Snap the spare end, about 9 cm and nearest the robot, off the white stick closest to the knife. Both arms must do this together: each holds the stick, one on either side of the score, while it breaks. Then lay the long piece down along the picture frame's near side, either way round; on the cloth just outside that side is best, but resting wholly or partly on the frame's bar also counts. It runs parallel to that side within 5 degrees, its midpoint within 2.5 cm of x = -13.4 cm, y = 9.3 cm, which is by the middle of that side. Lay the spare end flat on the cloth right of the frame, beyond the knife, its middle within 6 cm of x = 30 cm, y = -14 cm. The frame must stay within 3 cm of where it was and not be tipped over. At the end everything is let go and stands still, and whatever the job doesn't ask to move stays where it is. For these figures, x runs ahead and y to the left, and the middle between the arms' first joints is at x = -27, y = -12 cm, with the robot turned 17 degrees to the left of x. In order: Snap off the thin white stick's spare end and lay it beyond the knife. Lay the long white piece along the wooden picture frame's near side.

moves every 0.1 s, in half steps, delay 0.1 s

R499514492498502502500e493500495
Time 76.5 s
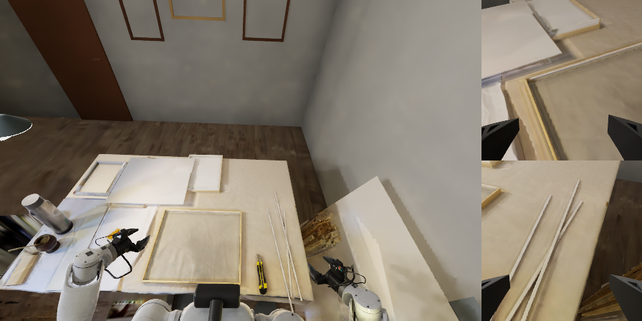C545 R595742328473557577594499534080e581711205 L391739359534557575591501458080e380727235

R495548467495506505500e469498477
R484592433490510513500e437494458
R466620404487514518500e411488448
R442624388489516523500e389482447
R419612389492518525500e376476453
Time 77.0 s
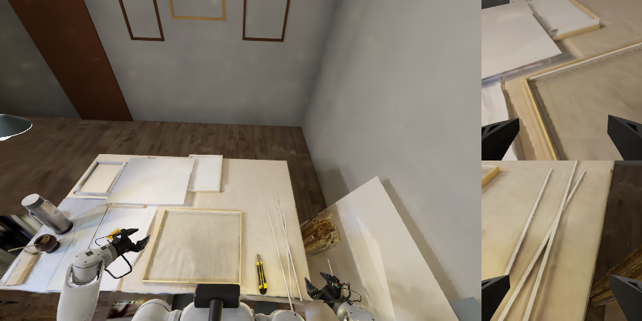C545 R590764311474560576596510525080e566709198 L391739359534557575591501458080e380727235

R408588401496520526500e376474465
R408562424499518522500e386474479
R423540450502516516500e408478490
R449520474502510510500e444486496
R477508491501504506500e478494499
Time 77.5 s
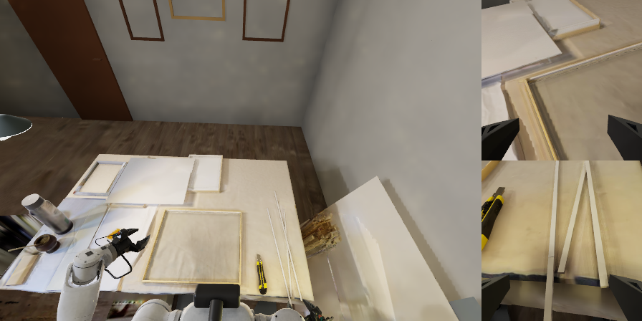C545 R571778294476556579596525512080e543704192 L391739359534557575591501458080e380727235

R492502499
R496500499
R496500499
hold
hold
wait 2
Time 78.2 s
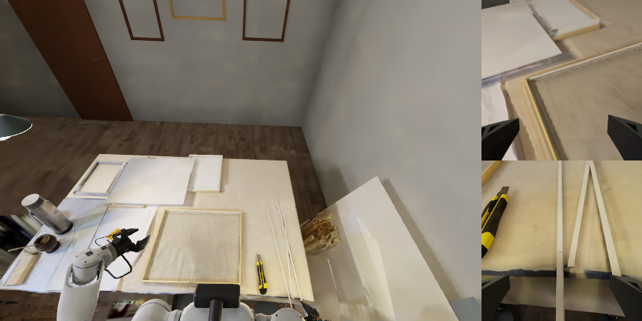C545 R570778294475556579596526512080e541704192 L391739359534557575591501458080e380727235

hold
R498518498e500510500
R491550495e502526502
R486556496e504530503
R492530501e502518502
R498508502
hold
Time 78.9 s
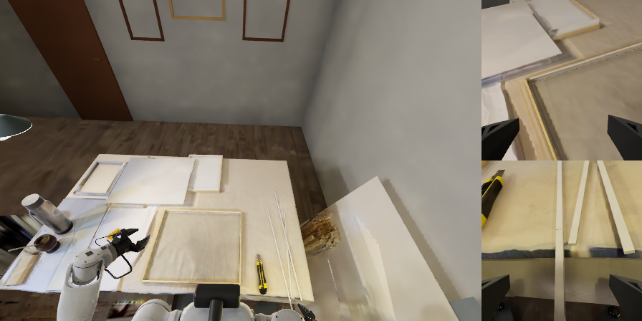C545 R568786293475555579596526512080e541707192 L391739359534557575591501458080e380727235

hold
hold
R502500500500500500460
R502500500500500500460
R500500500500500500460
R500500500500500500460
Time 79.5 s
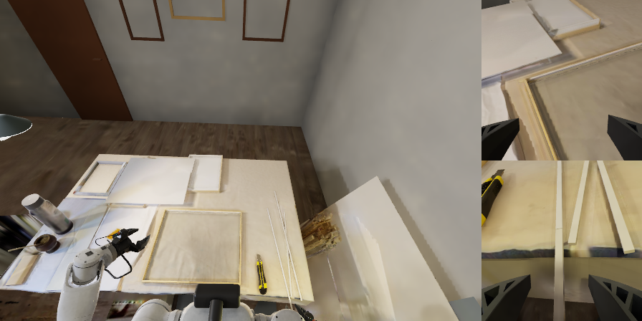C545 R568787293475556579596526512035e541708192 L391739359534557575591501458080e380727235

R500500500500500500465
R500500500500500500482
R500500500500500500494
R500500500500500500494
R500500500500500500494
R502490500500496500494
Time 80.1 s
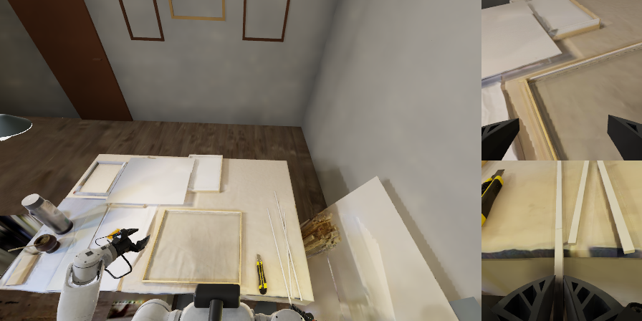C545 R568787293475556579596526512007e542707192 L391739359534557575591501458080e380727235

R502478500500494500494
R506458501500484498494
R508444501500476498494
R512446504501470496494
R510450503501466496494
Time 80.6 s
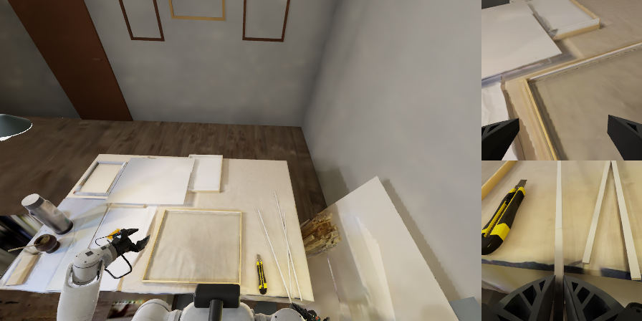C545 R568777294461554575592528528007e549704192 L391739359534557575591501458080e380727235

R512454504499464496494
R512458504499464496494
R509468505501474496494
R510478503501482496494
R508488501501492496494
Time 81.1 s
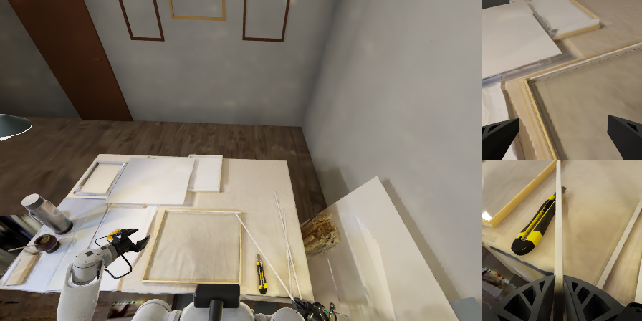C545 R568768294444555562582527551007e562701195 L391739359534557575591501458080e380727235

R508496501
R506498501
R504498501
R504498501
R504498501
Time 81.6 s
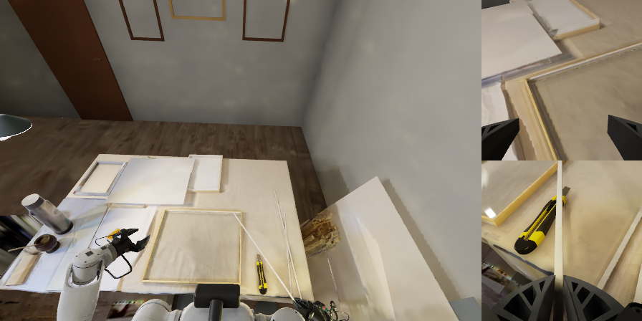C545 R569767294444555562582526551007e564701195 L391739359534557575591501458080e380727235

R504498501
hold
hold
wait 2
R499500504500498500494e510500503
R496498514500494500494e525500508
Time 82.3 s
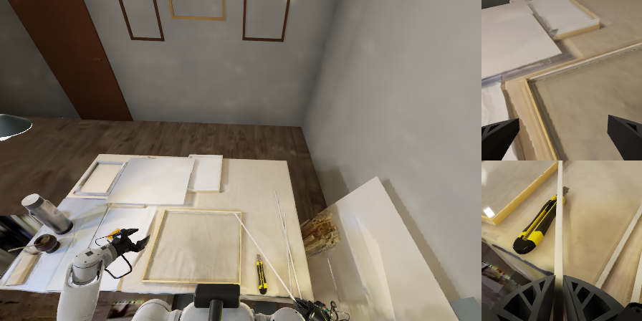C545 R569767295444555562582526551007e566701196 L391739359534557575591501458080e380727235

R492498525500488500494e546498517
R486498536500482500494e565498528
R479498547498478500494e579498540
R470498554498474498494e589496552
R459496559500470498494e594494564
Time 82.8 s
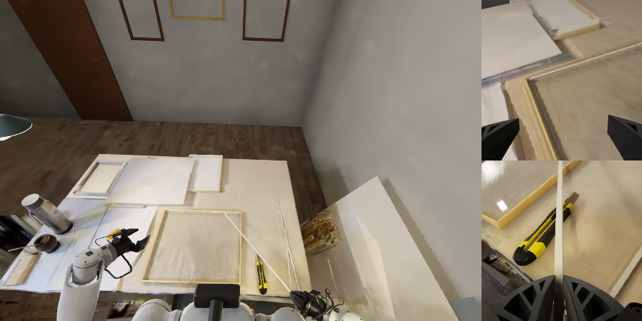C545 R565766305435556552573525564007e581700205 L391739359534557575591501458080e380727235

R446498561500468500494e597496579
R436498561500466500494e595498593
R425498558500466500494e587498606
R415500552498466500494e578498615
R409500543498464502494e567500621
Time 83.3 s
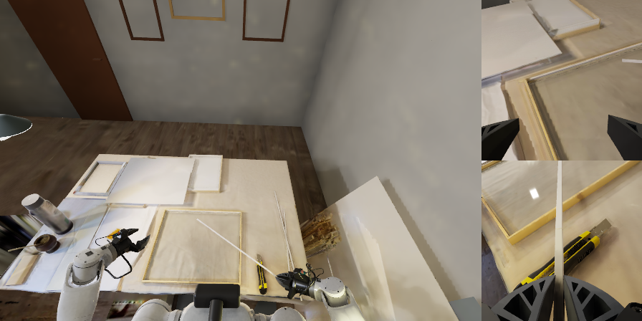C545 R548766320424556532552525582007e602699227 L391739359534557575591501458080e380727235

R406500535500464502494e553502621
R409502525498468500494e539502615
R413500515498472500494e527502605
R422500509500476500494e516504593
R435500502498478500494e509504578
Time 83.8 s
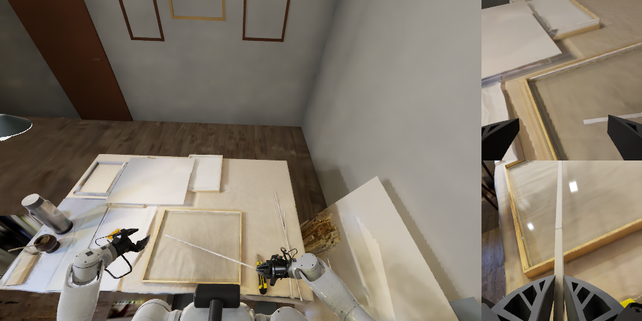C545 R526766326418556511529525592007e612700253 L391739359534557575591501458080e380727235

R450500499498484502494e503504559
R471500502500492502494e501502535
R490502499e500500514
hold
hold
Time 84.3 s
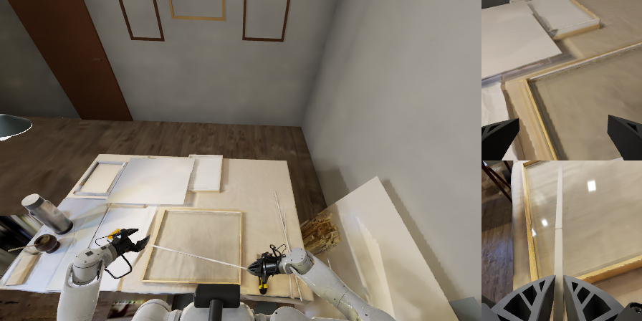C545 R519766326417555504522526594007e613700263 L391739359534557575591501458080e380727235

hold
hold
hold
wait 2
L506498503500502502500e497496504
L523496511501510504500e488486510
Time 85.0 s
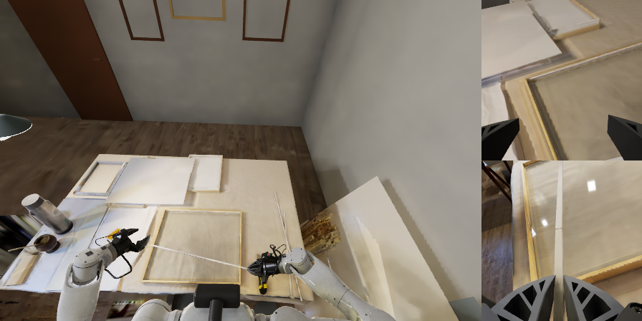C545 R519766326417555504522526594006e613700263 L391739359534557575591502458080e379725237

L547492521503520509500e474470522
L571492529502530512500e464454537
L597496531502540514500e458442552
L619502530502546516500e458432566
L636510520500552516500e460426581
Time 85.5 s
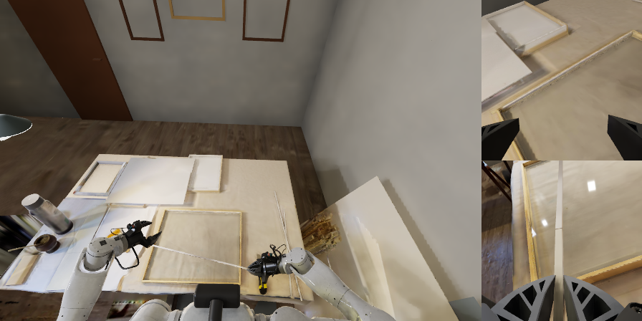C545 R519766326417555504522526594006e613700263 L411736366548559565575512434080e372714247

L655520507498558514500e468422592
L665530490497560510500e476420604
L670540471495560507500e489424612
L667552450491560505500e503430618
L664558429488560502500e517440620
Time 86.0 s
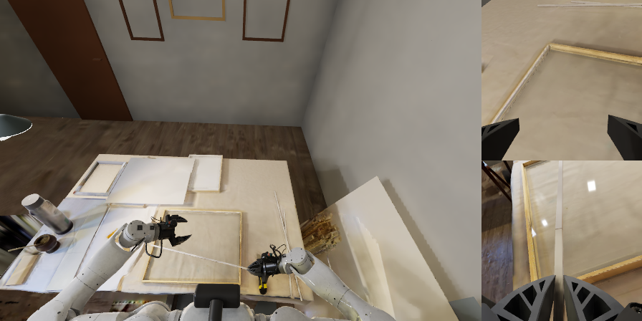C545 R519766326417555504522526594006e613700263 L453743362570563533530515406080e368696272

L650552419488556500500e527446617
L632544413488552498500e536454611
L613546406484546496500e542466599
L592542411484538496500e542476585
L570534423488530496500e538484568
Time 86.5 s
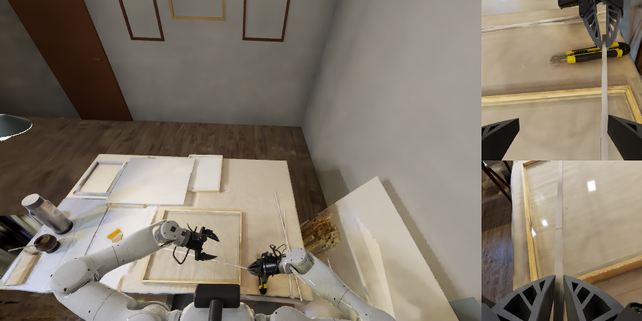C545 R519766326417555504522526594006e613700263 L485753341578562493488504401080e375686296

L549524441490522499500e531490549
L528516464494514499500e520496529
L511506483498506500500e508498513
L501504496
hold
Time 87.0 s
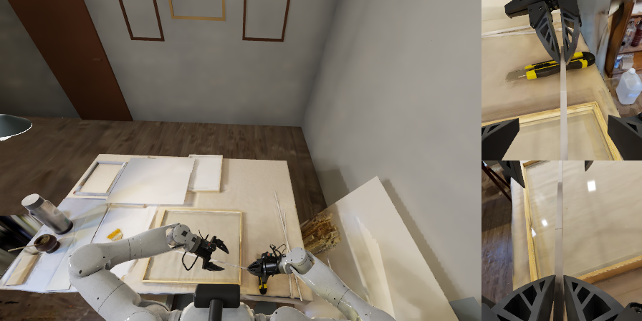C545 R519766326417555504522526594006e613700263 L492756333578560482477500403080e380684305

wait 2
L502520500e506500511
L502558500e520500527
L498570498e524502532
L495544493e513502518
L498514498
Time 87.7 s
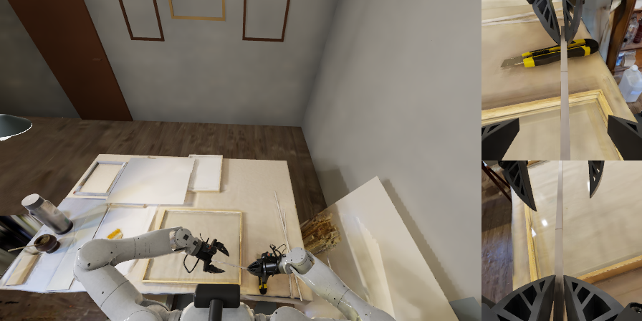C545 R519766326417555504522526594006e613700263 L492766332578560482477500403080e383684309

hold
hold
hold
hold
L500500500500500500460
L500500500500500500460
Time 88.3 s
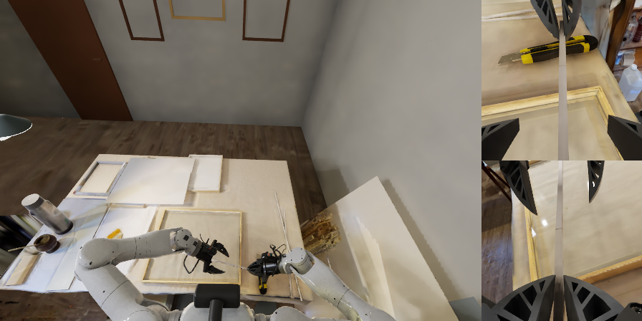C545 R519766326417555504522526594006e613700263 L492767333578560482477500403067e383684309

L500500500500500500460
L500500500500500500460
L500500500500500500465
L500500500500500500482
L500500500500500500494
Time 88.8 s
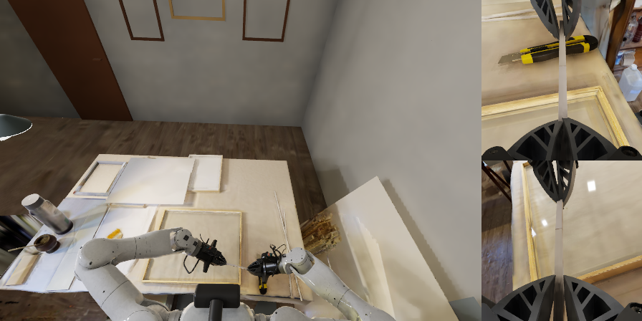C545 R519766326417555504522526594006e613700263 L492767333578560482477500403006e383684309

L500500500500500500494
L500500500500500500494
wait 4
R498502500501500504494
R498504500503500509494
R498508498502500510494
R499510496500500512494
R499510496500500512494
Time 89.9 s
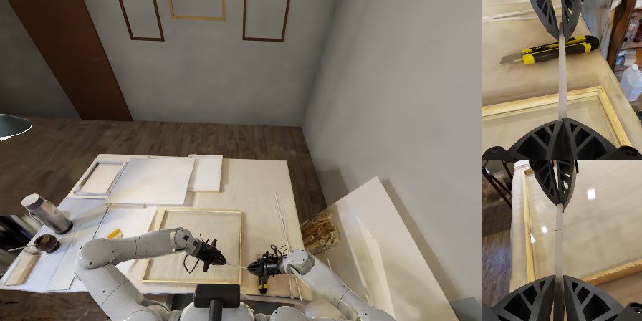C545 R519766327413549506520525595006e613700263 L492766333578560483478501403006e383684309

R499510496501500510494
R499510496501500510494
R499510496500500512494
R497510495500500512494
R497510495500500512494
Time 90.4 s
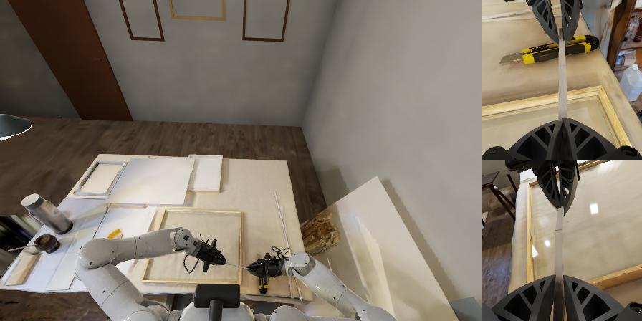C545 R518768327409541506518524595006e613701265 L492767333578560483478500403006e383684309

R499510496500500512494
R499510496500500512494
R497510495500500512494
R497510495500500512494
R497508495501500510494
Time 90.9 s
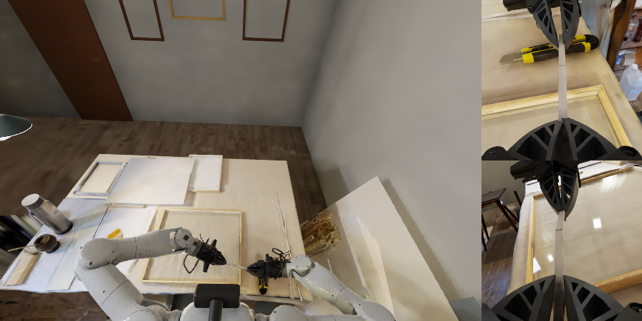C545 R518769327405531507515524596006e613702268 L492767333578561482478500403006e383684309

R497508495502500510494
R496508497502500512494
R497508495500500512494
R499506496499500506494
R503504494
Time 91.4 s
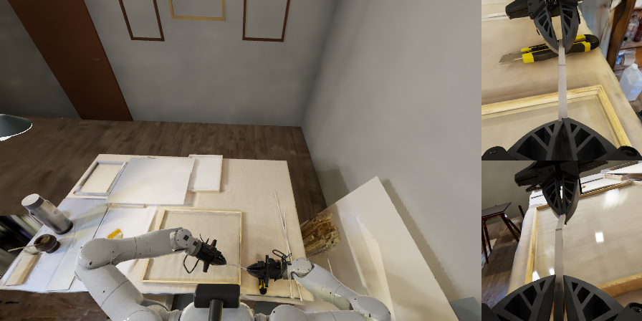C545 R518771327403523508513523596006e612703271 L492767333578561482478500403006e383684309

R505502495
R507502495
R509502495
R511502496
R509504495
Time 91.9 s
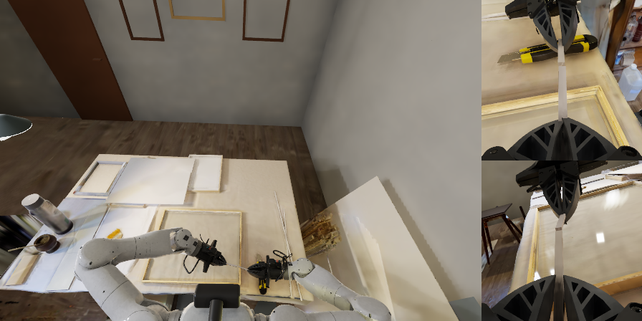C545 R519770326403523507513524596006e612703271 L492767333578561482477500403006e383684309

R505504497
R503504496
R503504494
R503504494
R503504496
R501504496
hold
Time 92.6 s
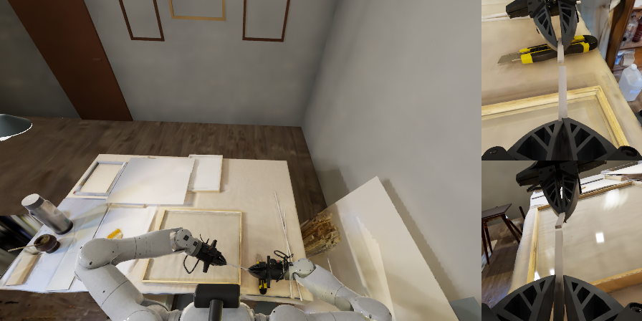C545 R520771326403523508513524596006e612703271 L492767333578560482477500403006e383684309

hold
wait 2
R504506515501502496494e499502508
R515524559500508486494e496506524
R531544616500518472494e493512545
R543542670503526464494e487518561
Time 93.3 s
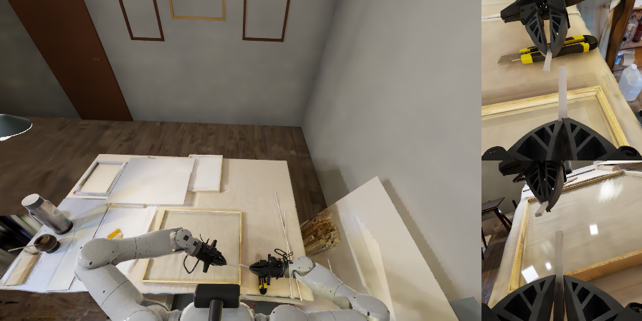C545 R523777337407533513522524595006e611704276 L492767333578560482477500403006e383684309

R551530702506534462494e481524570
R553514714507540467494e475528573
R551498702506540473494e472530569
R547488675503538478494e471530558
R537482635502532486494e475524545
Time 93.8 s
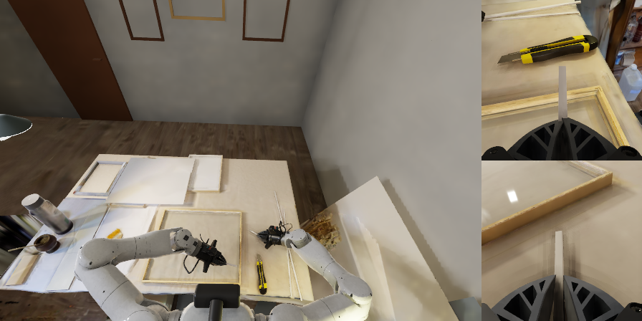C545 R538784385431559542558511581006e607710290 L492767333578560482477500403006e383684309

R522482582503520494494e484516526
R507486535502508498494e495506509
R500492512
R499490508
R499490506
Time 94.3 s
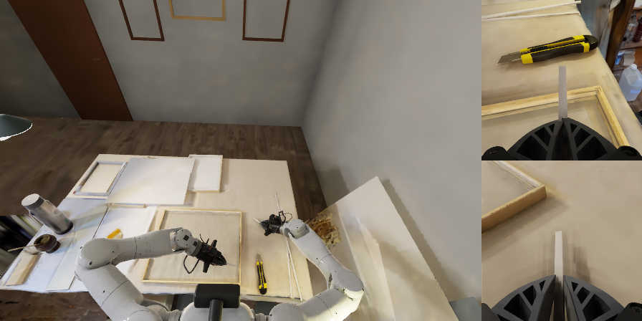C545 R541783395436561547565509575006e604712295 L492767333578560482477500403006e383684309

R499490506
R499490506
R499494504
R500496502
hold
hold
